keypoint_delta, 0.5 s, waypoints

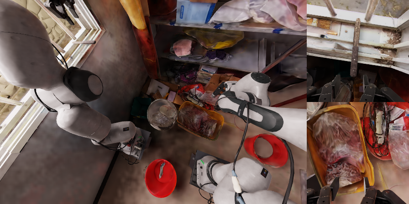R 352 768 237, -8 100 -2, 71 7 70, 49. L -425 231 538, -18 98 7, 22 -3 97, 46. Camera 1346, -16 92 36, 99 17 0

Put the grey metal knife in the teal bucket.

R500500500497500497504500503 L495502504507500504502500496
